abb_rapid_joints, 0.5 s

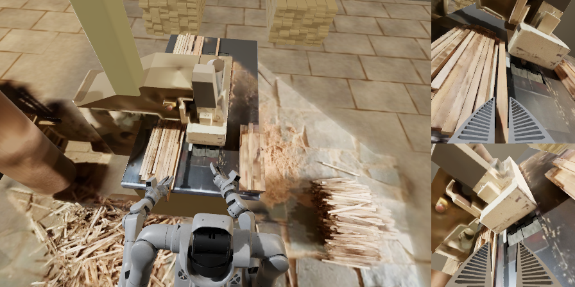R joints -81 1 -16 -143 52 -41 -30, 472 19 208, 83 40 -40, -1 -70 -71, 46. L joints 94 12 -29 -137 -46 48 -9, 417 297 107, 81 -24 -54, -1 -92 39, 22. Camera -127 -5 1426, 53 2 -85, 8 -100 2
T_ROB_R: MoveAbsJ [-81.2,1.4,-15.5,-143.0,52.0,-40.6,-29.9], vmax, fine, tool0;
T_ROB_R: g_MoveTo 46.5;
T_ROB_L: MoveAbsJ [93.6,11.8,-29.1,-137.2,-45.6,48.0,-9.5], vmax, fine, tool0;
T_ROB_L: g_MoveTo 22.1;

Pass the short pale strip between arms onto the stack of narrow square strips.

T_ROB_R: MoveAbsJ [-82.3,1.2,-13.9,-145.2,53.8,-42.4,-30.6], vmax, fine, tool0;
T_ROB_R: g_MoveTo 48.3;
T_ROB_L: MoveAbsJ [88.8,17.8,-25.4,-135.2,-37.5,47.4,-4.4], vmax, fine, tool0;
T_ROB_L: g_MoveTo 11.3;
